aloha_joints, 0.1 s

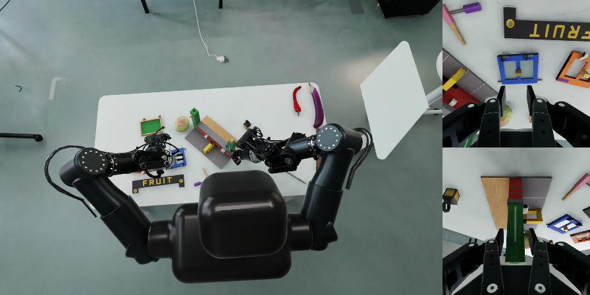R joints 113 -22 -46 114 -53 -7 -19, 350 -62 166, 43 43 -80, -71 70 0, 40. L joints -113 37 47 -116 11 1 35, 322 223 152, 26 0 -96, -9 100 -2, 32. Camera 9 17 1214, 31 -1 -95, -7 -100 -1
[-1.975, 0.643, 0.822, -2.022, 0.196, 0.010, 0.619, 0.37, 1.971, -0.378, -0.797, 1.989, -0.921, -0.118, -0.326, 0.45]

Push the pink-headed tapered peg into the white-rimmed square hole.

[-1.985, 0.544, 0.814, -1.970, 0.041, 0.024, 0.605, 0.37, 2.027, -0.453, -0.820, 2.061, -0.919, -0.108, -0.329, 0.46]
